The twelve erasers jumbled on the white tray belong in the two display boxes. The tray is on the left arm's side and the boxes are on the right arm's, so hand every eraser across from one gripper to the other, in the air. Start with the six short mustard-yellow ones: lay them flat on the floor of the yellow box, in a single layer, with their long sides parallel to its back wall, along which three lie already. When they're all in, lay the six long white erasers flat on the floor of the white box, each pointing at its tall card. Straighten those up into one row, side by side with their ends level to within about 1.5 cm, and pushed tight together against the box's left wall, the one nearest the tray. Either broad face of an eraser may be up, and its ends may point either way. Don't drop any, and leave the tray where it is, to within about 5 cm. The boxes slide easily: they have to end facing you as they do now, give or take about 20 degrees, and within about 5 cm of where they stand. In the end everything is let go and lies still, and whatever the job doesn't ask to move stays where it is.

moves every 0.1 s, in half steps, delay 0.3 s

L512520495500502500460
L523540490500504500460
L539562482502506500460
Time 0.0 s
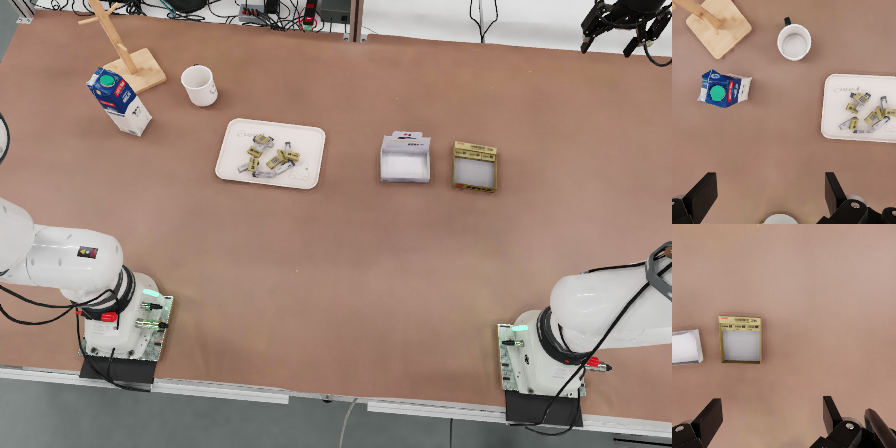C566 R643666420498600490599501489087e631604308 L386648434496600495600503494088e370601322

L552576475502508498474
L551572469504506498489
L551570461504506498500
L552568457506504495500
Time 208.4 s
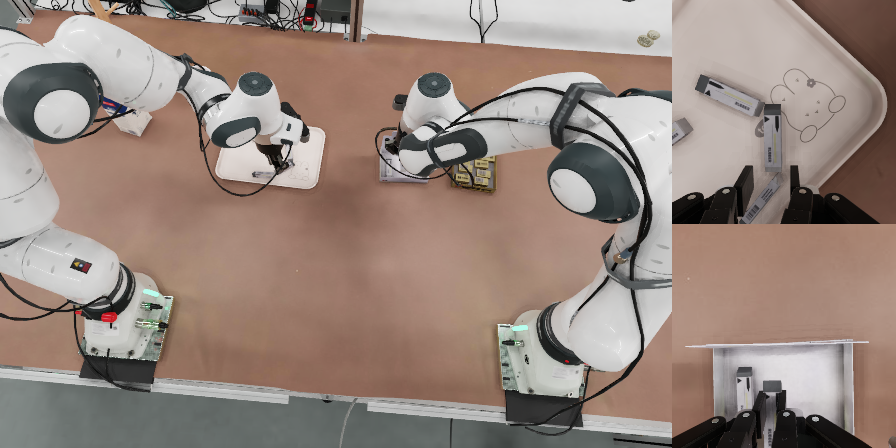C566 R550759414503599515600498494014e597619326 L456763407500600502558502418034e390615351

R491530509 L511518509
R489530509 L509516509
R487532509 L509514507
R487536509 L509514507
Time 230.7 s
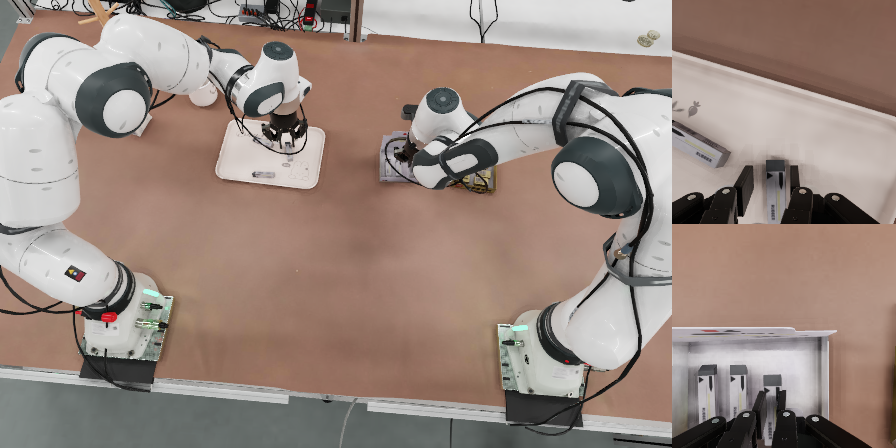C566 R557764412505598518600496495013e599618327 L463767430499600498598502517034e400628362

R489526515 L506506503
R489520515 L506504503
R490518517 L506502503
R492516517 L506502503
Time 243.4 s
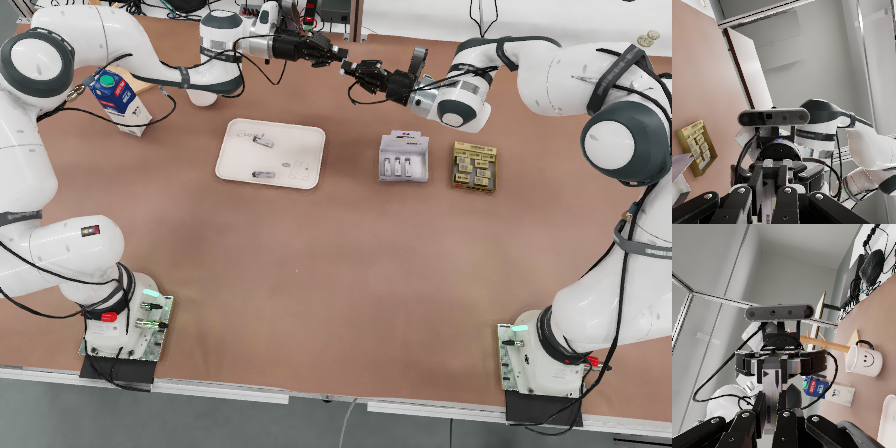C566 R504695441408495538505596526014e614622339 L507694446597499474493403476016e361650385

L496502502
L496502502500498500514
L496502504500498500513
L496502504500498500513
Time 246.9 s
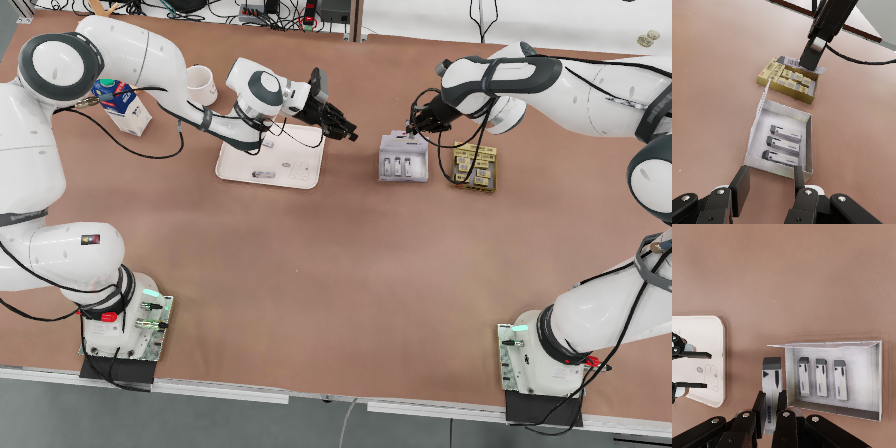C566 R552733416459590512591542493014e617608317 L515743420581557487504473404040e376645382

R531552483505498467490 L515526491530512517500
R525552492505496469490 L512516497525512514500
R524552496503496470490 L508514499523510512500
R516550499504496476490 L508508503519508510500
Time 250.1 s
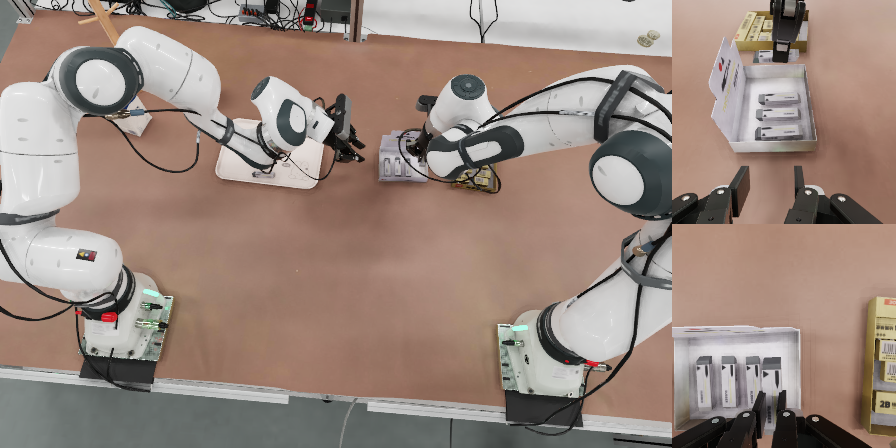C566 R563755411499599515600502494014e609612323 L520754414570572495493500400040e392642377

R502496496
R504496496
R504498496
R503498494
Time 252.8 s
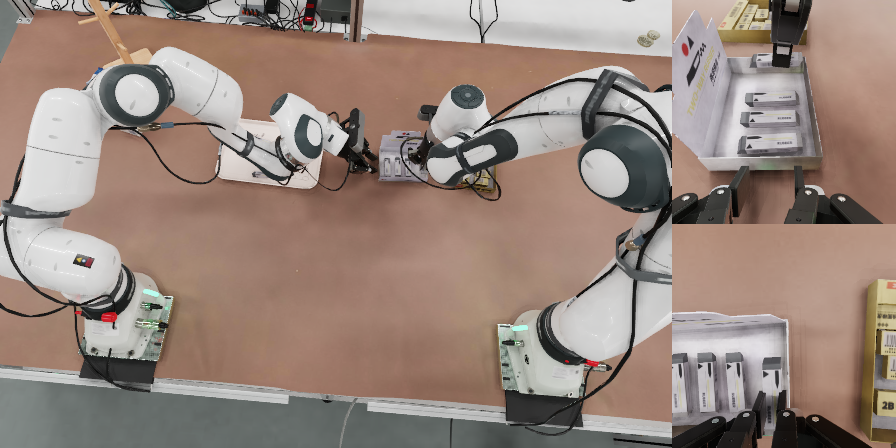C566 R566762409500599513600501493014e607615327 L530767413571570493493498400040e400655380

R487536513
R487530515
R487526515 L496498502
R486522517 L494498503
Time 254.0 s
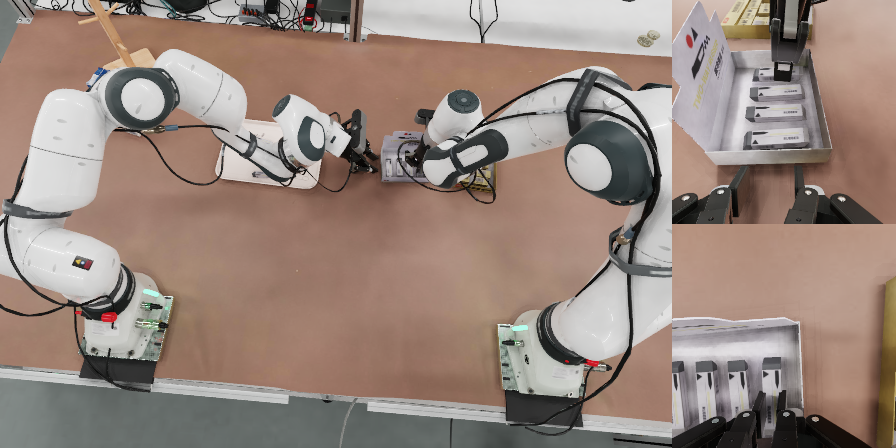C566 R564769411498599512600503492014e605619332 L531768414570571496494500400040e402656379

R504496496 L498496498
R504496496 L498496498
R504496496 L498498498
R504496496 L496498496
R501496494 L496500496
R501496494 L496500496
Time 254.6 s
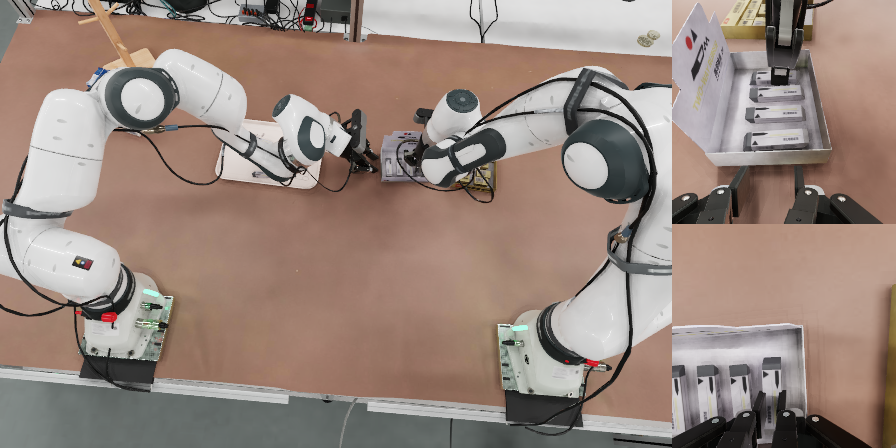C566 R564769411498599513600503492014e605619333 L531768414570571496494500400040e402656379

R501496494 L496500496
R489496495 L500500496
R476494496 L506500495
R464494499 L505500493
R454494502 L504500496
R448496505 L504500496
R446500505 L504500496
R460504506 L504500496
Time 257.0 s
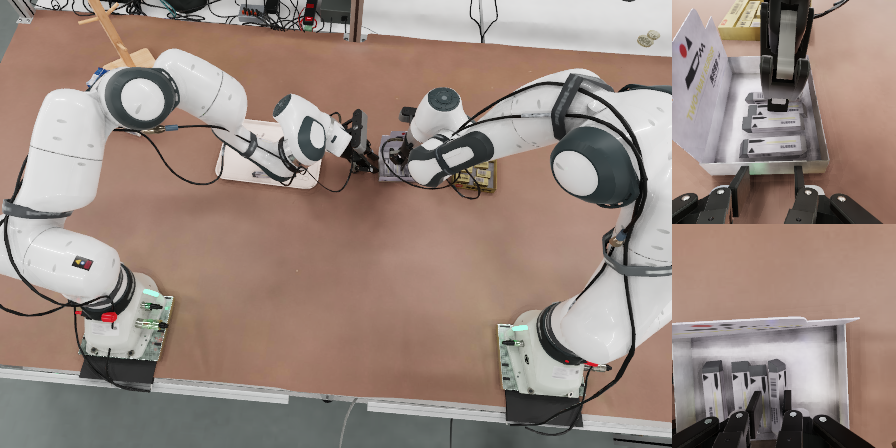C566 R554768411498599512600503492022e603621333 L531768413570571495493500400040e402655379

R504494504495496555500
R506494499500498540500
R508492495502498524500
R505490491505498510500
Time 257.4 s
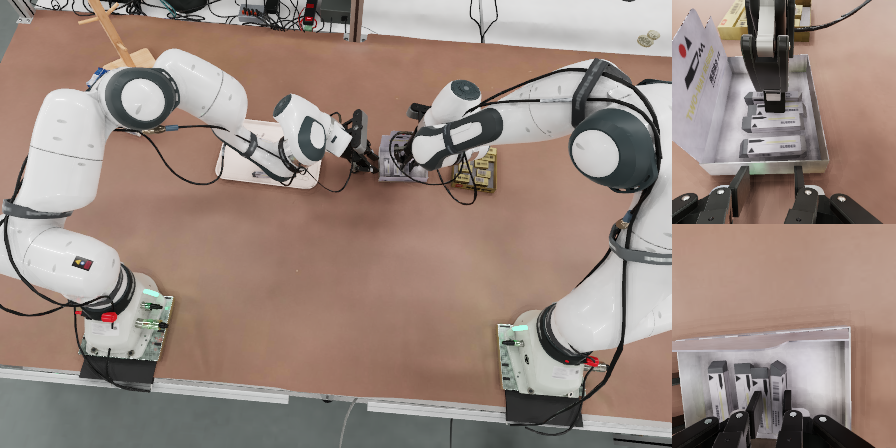C566 R553768412476597503597524492022e612622339 L531768413570571495493500400040e403655378

R501490488505498506500
R491490489504498502505
R485490489504498502505
R479490492504498500509
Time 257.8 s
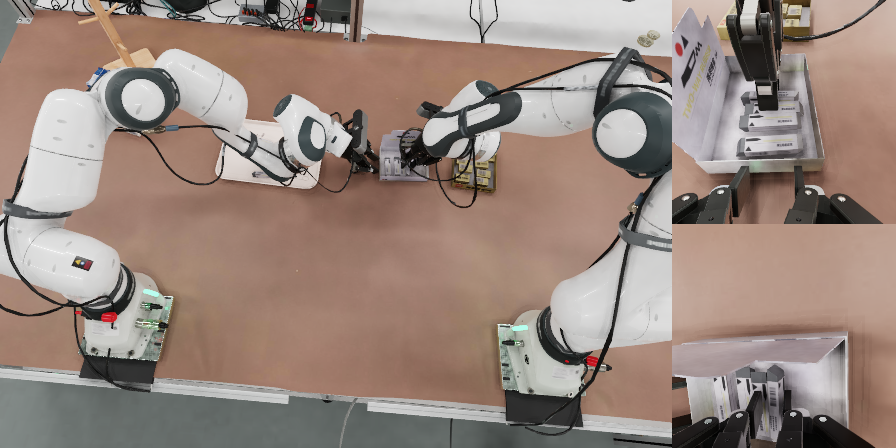C566 R554769413467595502594533492023e620624343 L531768413570571495493500400040e403655378

R476490496504500498505
R484490499
R484490503
R486490505
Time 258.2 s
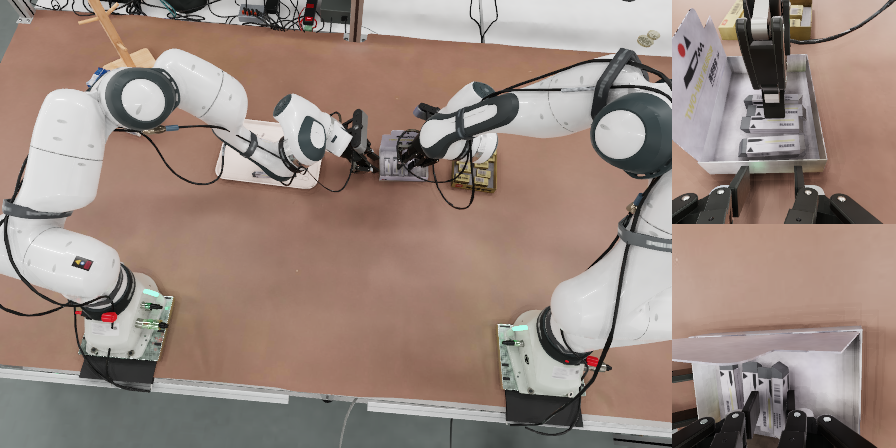C566 R550769412467594502594533493032e619624343 L531768413570571495493500400040e403655378

R487490507
R487490507504502498500
R485490509
R483490512504502496500
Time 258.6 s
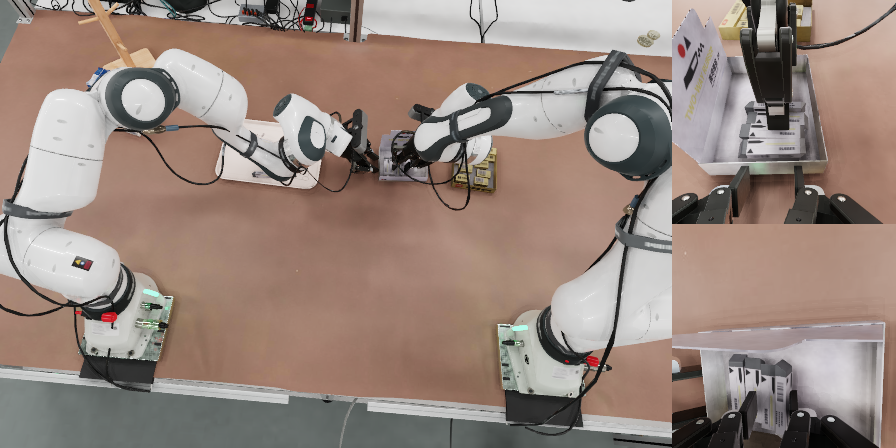C566 R547769411468595502594532493032e616624342 L531768413570571495493500400040e403655378

R489490511
R495492512
R501492510
R503492512
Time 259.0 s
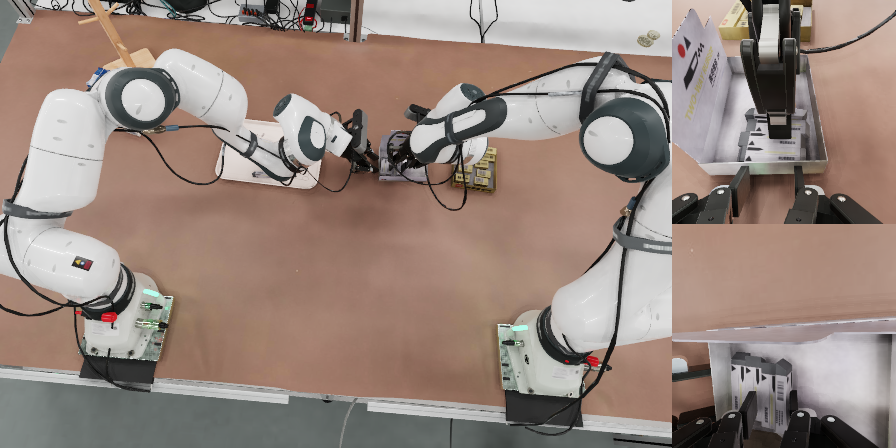C566 R545768411469595503595531493032e615624342 L531768413570571495493500400040e403655378

R503492512
R503492510
R503492508
R502494504
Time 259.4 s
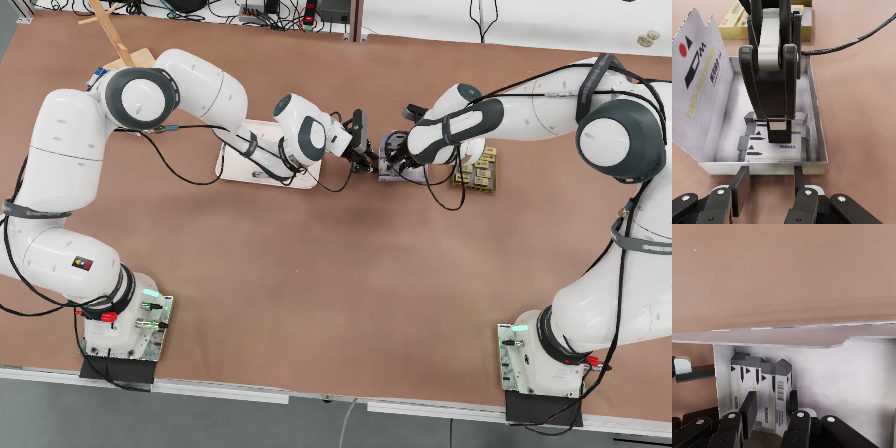C566 R544768411469595503595531493032e614625342 L531768413570572495493500400040e403655378

R502494502
R502496500
R502496500
R502496498
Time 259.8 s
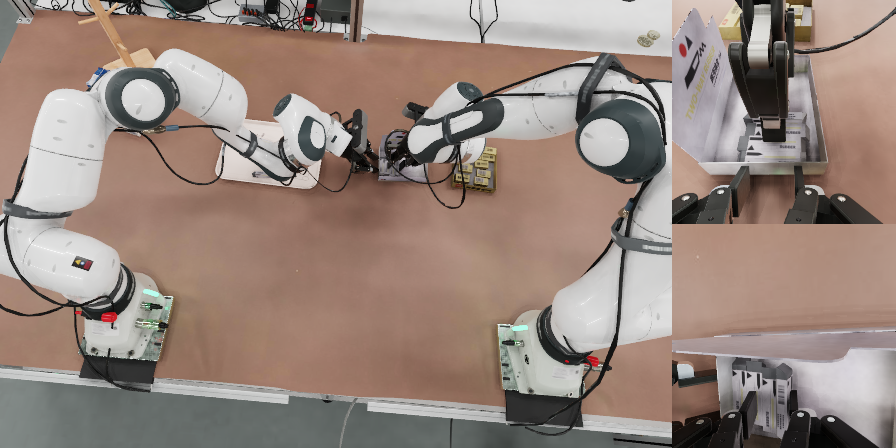C566 R544768413469595504595531493032e614625342 L531768413570572495493500400040e403655378

R502496498
R502496498
R502496498
R502496498
R502496498
R502496498
R514496497 L496500500
R526496496 L492500501
R526498496 L492500501
R523500492 L492500501
R517500490 L484486501498498500500
R515500489 L476470500496496500500
R515492487 L470458501488486505494
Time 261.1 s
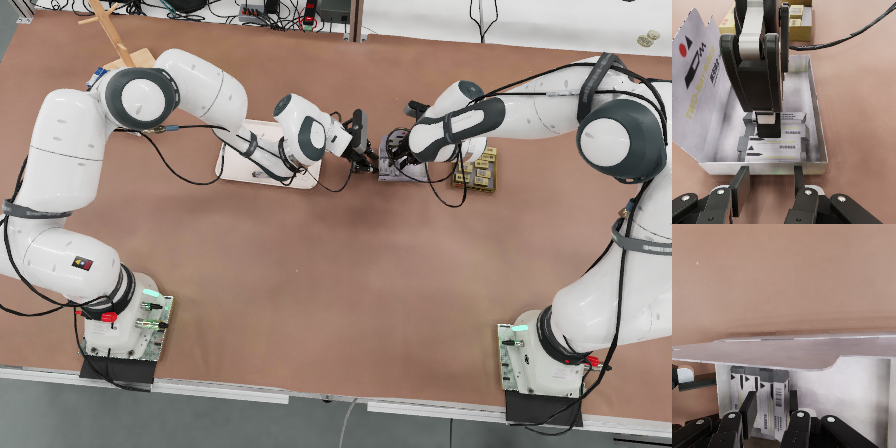C566 R546767414470595505595531492032e614624342 L531768413570572495493500400040e403655379

R517484486 L464446499481480510494
R515466489 L453438494473472515494
R511448489 L441438491470468519500
R509430485501496488500 L431440494468464523500
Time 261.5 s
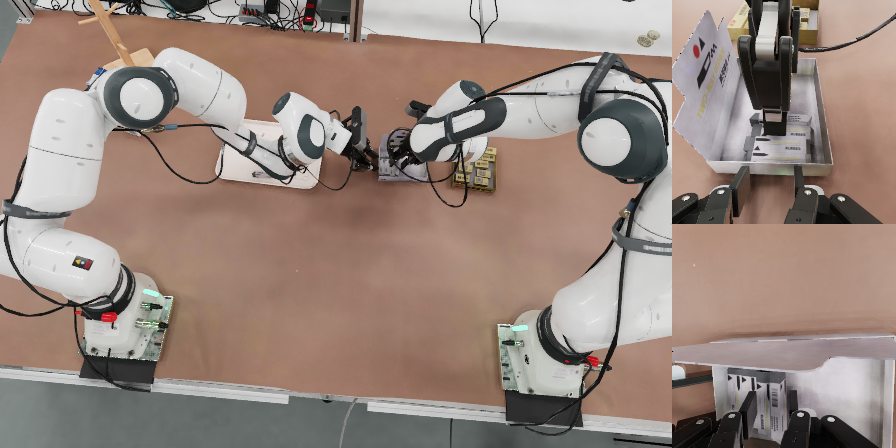C566 R547767414470595505595530492032e614623341 L531765415570571496499495400034e402653377

R508418483504496478500 L425446495468462525500
R514408477507498463500 L419452497468460525500
R517404468508500457500 L416456500470460525500
R521412464508500459500 L414464500470458523500
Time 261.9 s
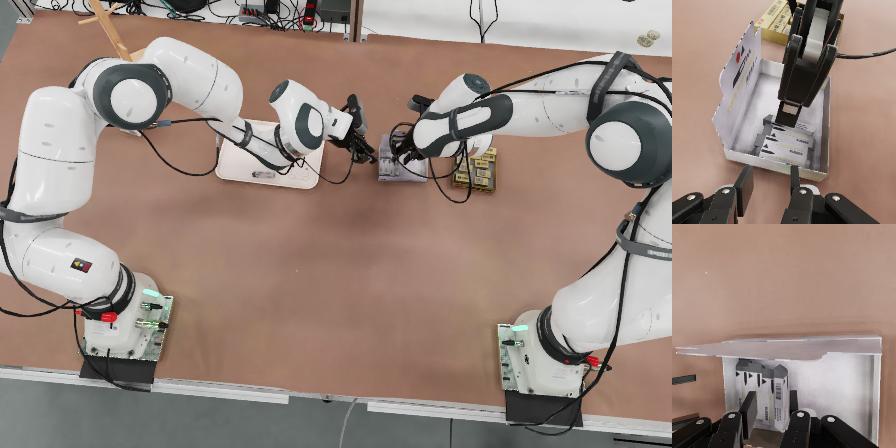C566 R548759415474596506596526494032e614619335 L526758416566575495517478404034e403643372

R525424464509500463500 L412468502470458523500
R526456474504500476500 L412474502472456523500
R522484482501500486500 L412476502472456521500
R517504490499500494500 L414478502472454521500
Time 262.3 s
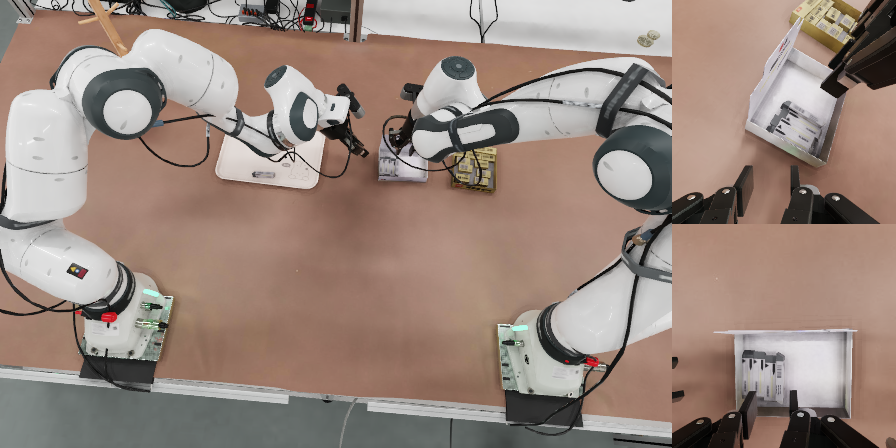C566 R549745411495599512600506495032e610613324 L518754417559580496539466415034e405634364

R514512495 L414480502474454520500
R510512495 L412482502474454520500
R504510496 L412484502476456520500
R502508496 L410486504476456522500
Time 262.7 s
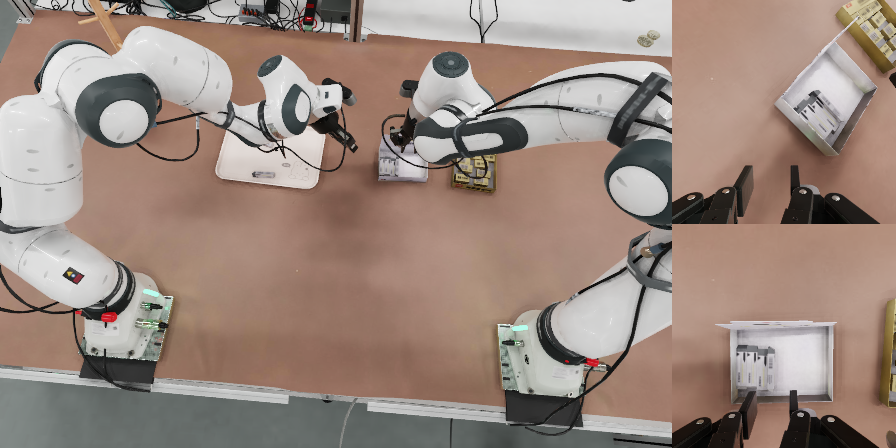C566 R551741410500599513600501495032e610610319 L509752419553585496561459432034e405628358

R500506498 L410488504478454522500
R498504498 L410488504478454522500
L410490504480454522500
L410490502480454522500
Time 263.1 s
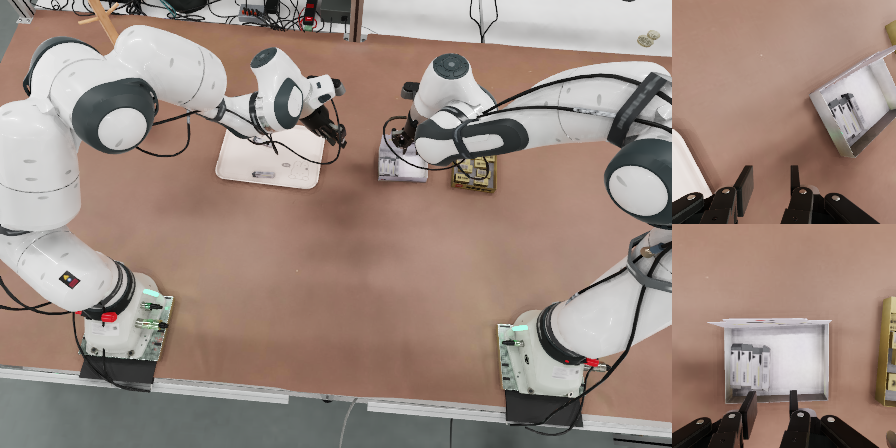C566 R552742409500599513600500495032e610610319 L502752421548588496576456452034e405625355

L410488504480454522500
L412488502482452522500
L412486504482452522500
L412488502484452522500
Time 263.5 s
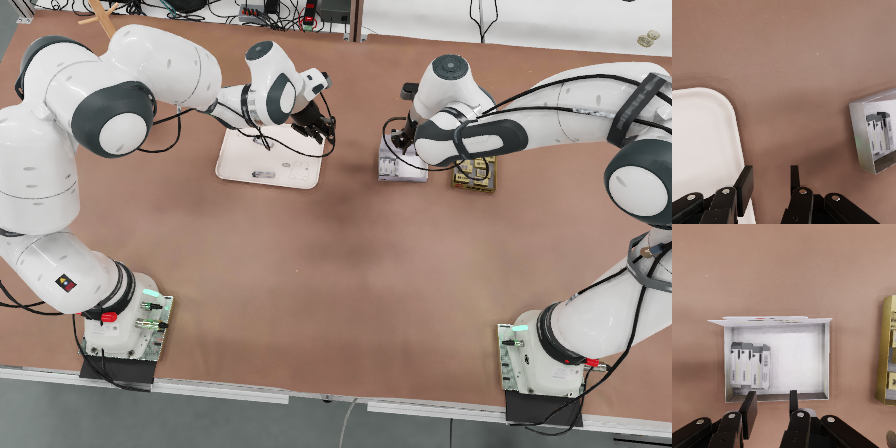C566 R552742409501599513600500495032e610610319 L491753424540592497590460481034e405623352

L412486502484452522500
L412488502486450521500
L412486502486450519500
L412486500486450519500
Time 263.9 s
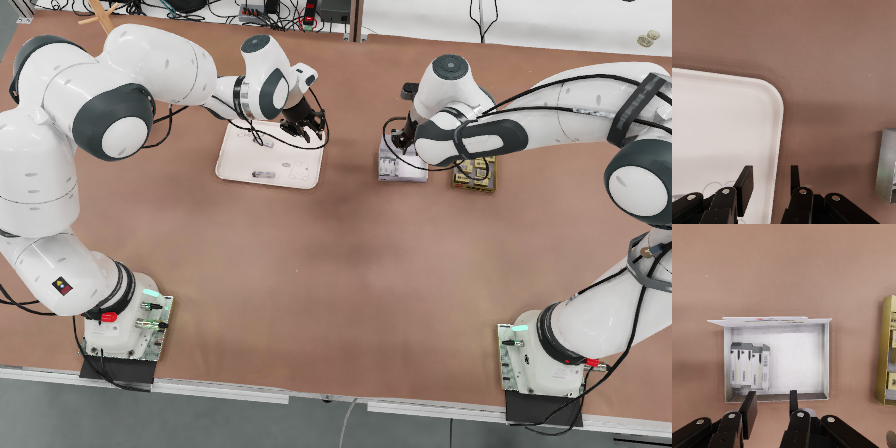C566 R552742409501599513600500495032e610610319 L482753426533595498594468508034e405622350

L412486500488450519500
L412486500488450521500
L412486500490448521500
L414486500490448519500
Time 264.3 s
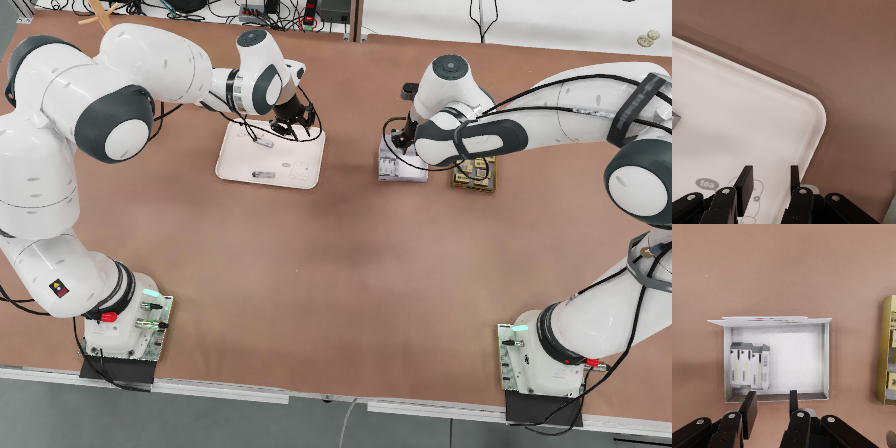C566 R552742409501599512600500495032e610610319 L474754429525597498591477535034e405621349

L414486500492448519500
L414484500492448519500
L412484500494448519500
L414484500494448519500
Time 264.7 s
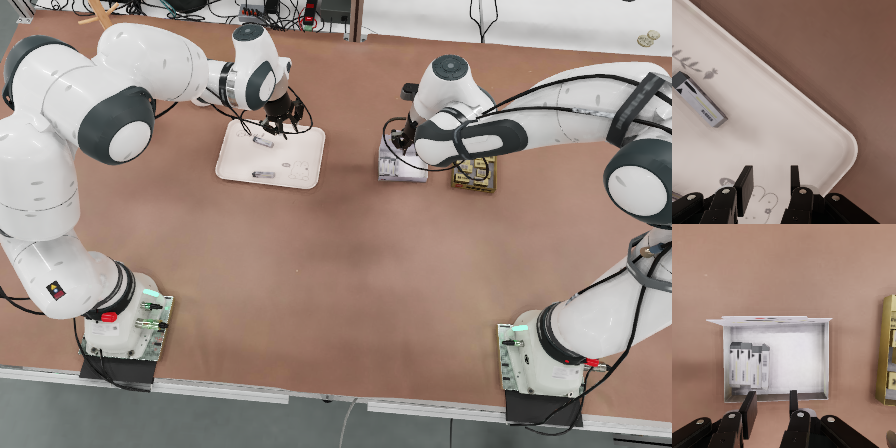C566 R552743409501599512600500495032e610610320 L465754431518598499579486559034e406621348

L417484498496452518500
L433484494495464514500
L439486492497468512500
L443486491497472512500
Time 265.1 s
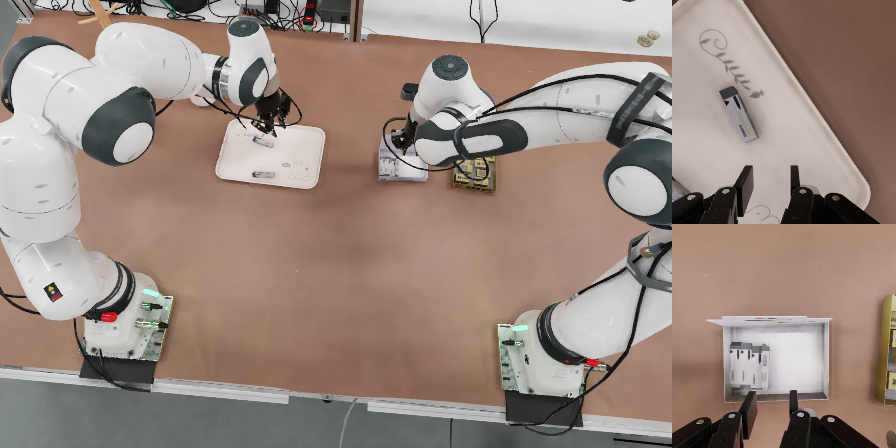C566 R552743409501599512600500495032e610610320 L456754434510599500561494579034e406620347

L445488491499474512500
L447488491499478512500
L457488490499486508500
L459488490499486508500
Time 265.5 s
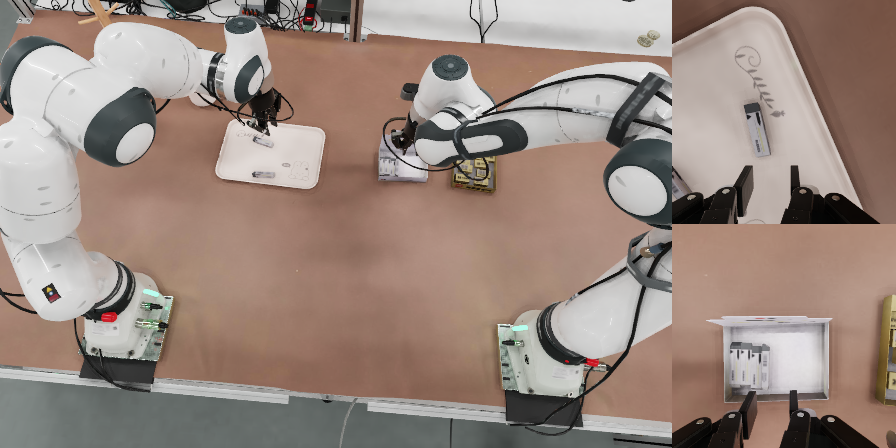C566 R552742409501599512600500495032e610610320 L451754435506600500549497587034e406620346

L457488492499486508500
L453488492499482510500
L455488492499484510500
L461490490499488508500
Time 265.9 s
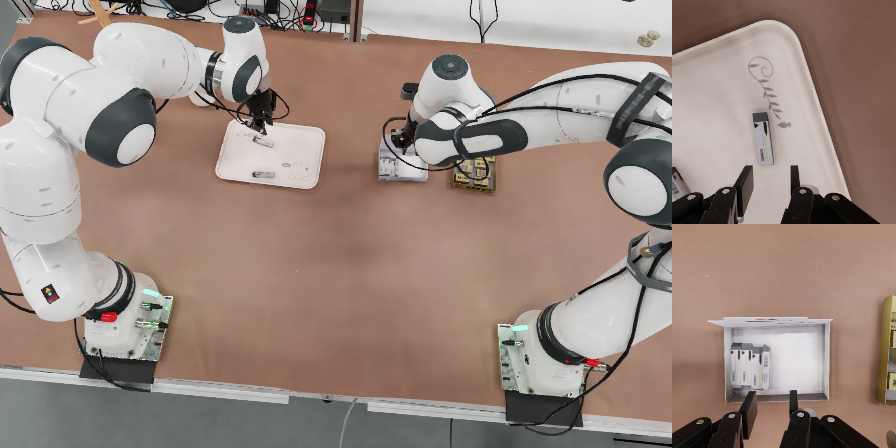C566 R552742409501599513600500495032e610610320 L448754435504600500542498591034e406620346

L467490489499494508500
L469490489499496506500
L471490489499498506500
L471490489499498506500
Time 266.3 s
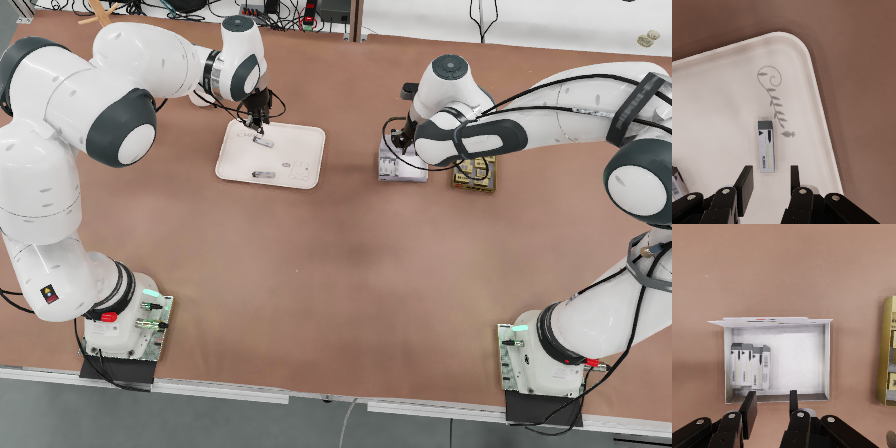C566 R552742409501599513600500495032e610610320 L446754436503600500536499593034e406620346

L475490488
L485490489
L493490491
L497492494
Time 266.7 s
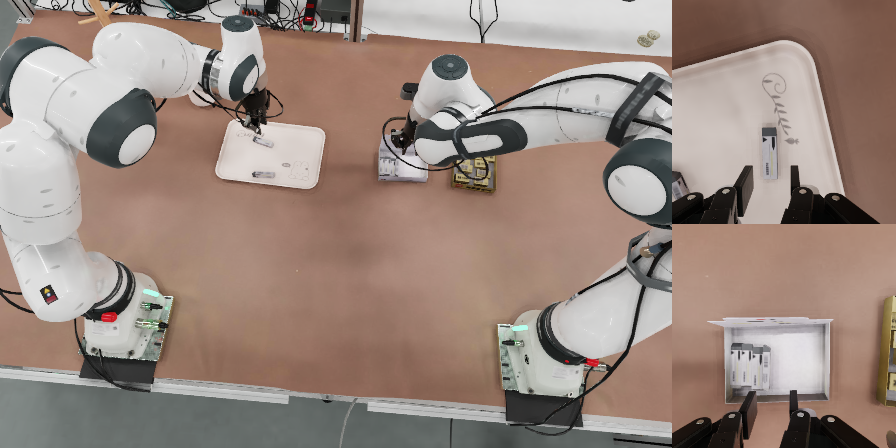C566 R552742409501599513600500495032e610610320 L444754436500600500535500594034e406620345

L500494496
hold
hold
hold
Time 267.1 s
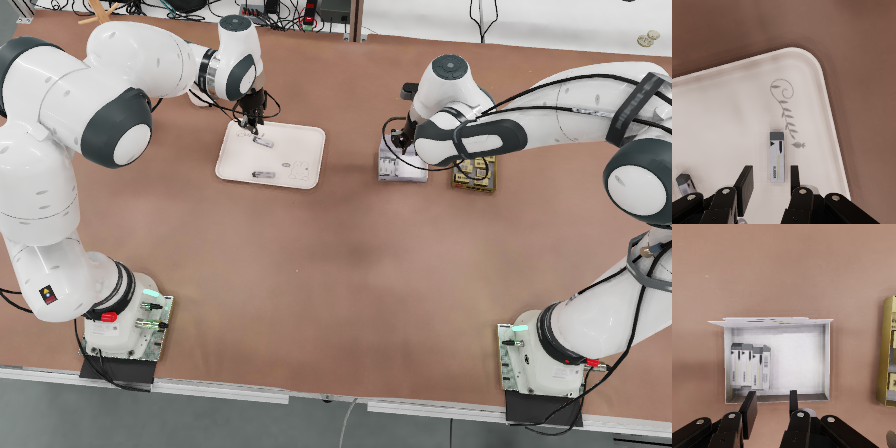C566 R552742409501599513600500495032e610610320 L443752434500600500535500594034e405619345

L502502502
L502502504
L502502504
L502502504
L502502504
L502502504
L502502504
R496518504502502500492 L502502504
R491534507506502499492 L502502504
R483558512510504499493 L502502504
R479576514514504499500 L502502504
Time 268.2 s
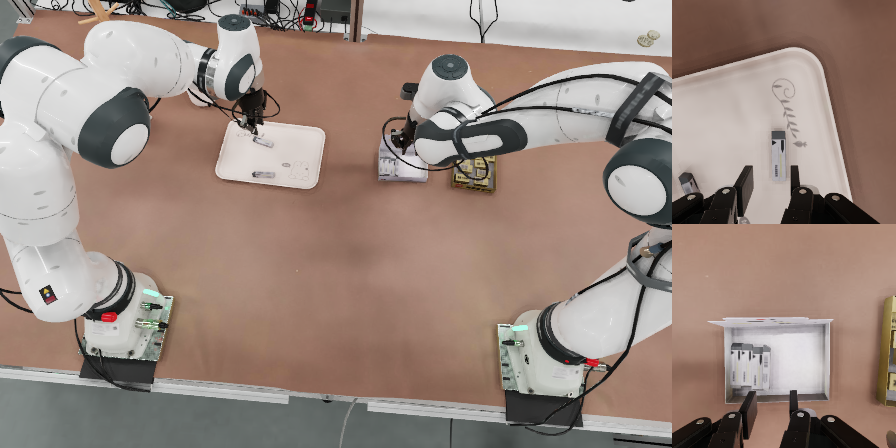C566 R552743409501599513600500495032e610611321 L443752434500600500535500594034e405618344

R481584514514504499500 L502502504
R485578511512504499500 L502502504
R489562511510504499500 L502502504
R495546511506504499500 L502502504
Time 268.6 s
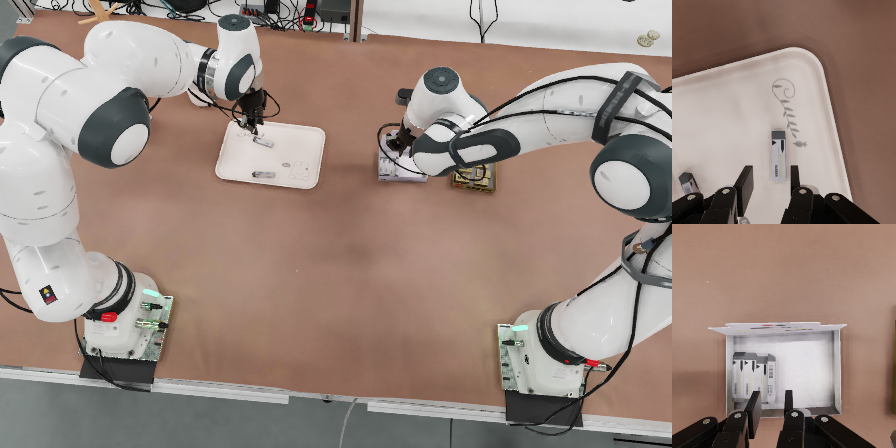C566 R549751411502598520600500493025e606614324 L443752434500600500535500594034e405618344

R499534510 L502502504
R503526510 L500504502
R505522510 L500504502
R505520508 L500504502
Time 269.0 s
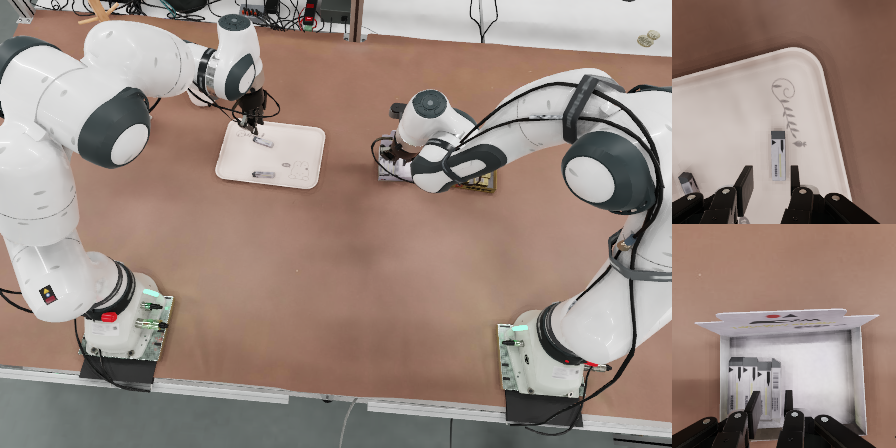C566 R547761412502597523600500492025e602618329 L443752434500600500535500594034e405618344

R503518506 L500504502
R503520506
R503520506
R505514506
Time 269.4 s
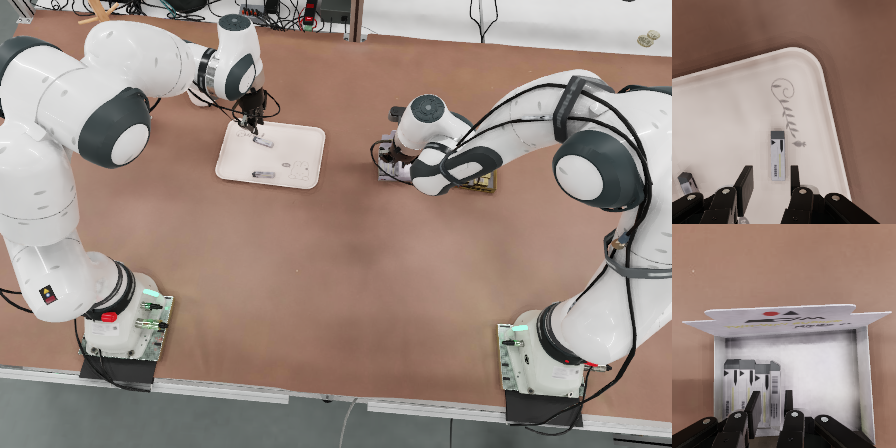C566 R547764412502597523600500492025e600620330 L443752434500600500535500594034e405618344

R505508506
R505504508
R505500508
R505498506
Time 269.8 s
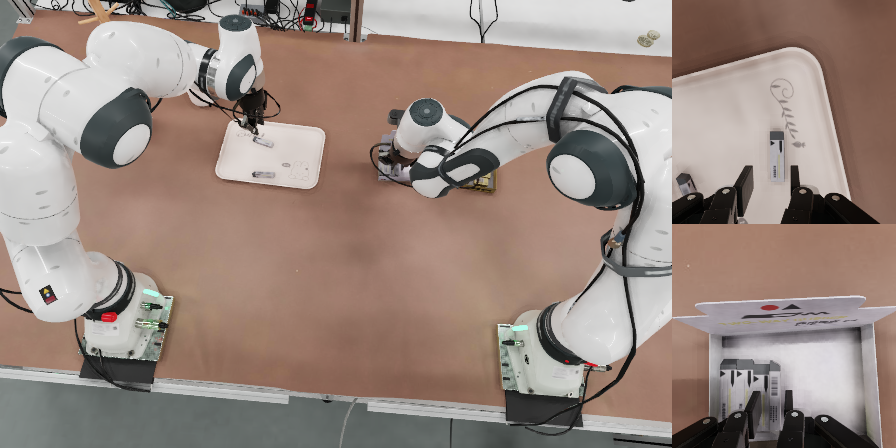C566 R547766412502597523600500492025e599621331 L443753434500600500535500594034e405619345

R502500504
hold
hold
hold
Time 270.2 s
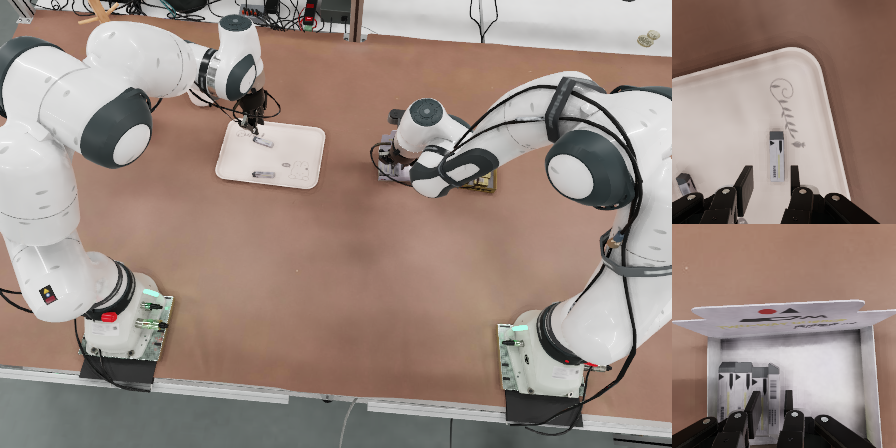C566 R547766413502597524600500492025e599621332 L443753434500600500535500594034e405619345

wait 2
R502502500
R502502500500498500475
R500500500500498500475
R500500500500500500476
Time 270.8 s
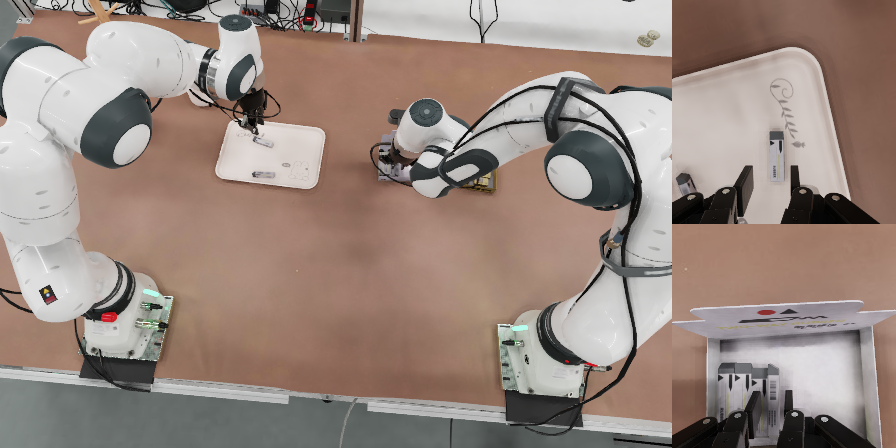C566 R547766413502597524600500491025e599622332 L443753434500600500535500594034e405619345

R500500500500500500490
R500500500500500500490
R500500500500500500490
hold
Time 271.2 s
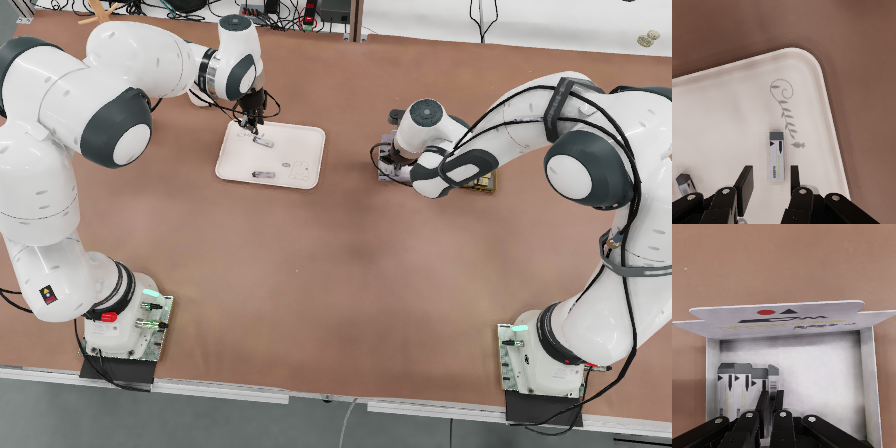C566 R547767413502597524600500492009e599622332 L443753434500600500535500594034e405619345

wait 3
R500494500
R500490500
R504490502
R508490501
R510488501501500512490
R512488499502500524490
R514490495501500534490
R519494486500498538490
R520494482500498538490
R518494482500498538490
R514496483501500538490
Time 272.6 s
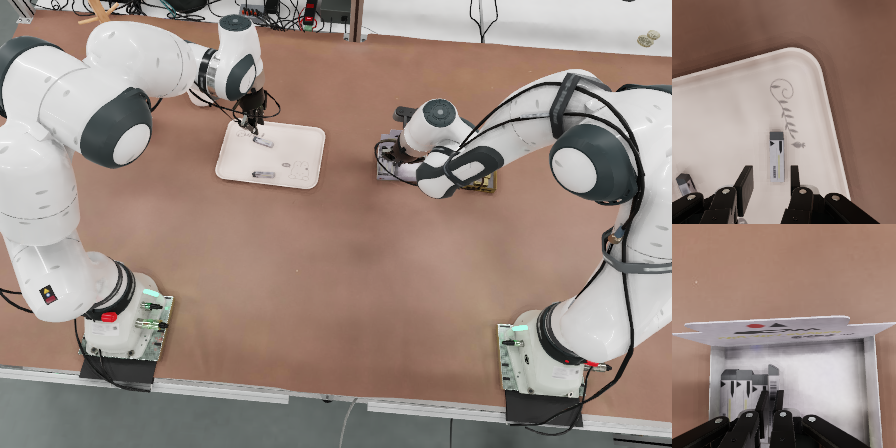C566 R547766415489596526599514492009e604622335 L443753434500600500535500594034e405619345

R511498485502500540490
R509502487502500540490
R507502487502500540490
R505502489502498540490
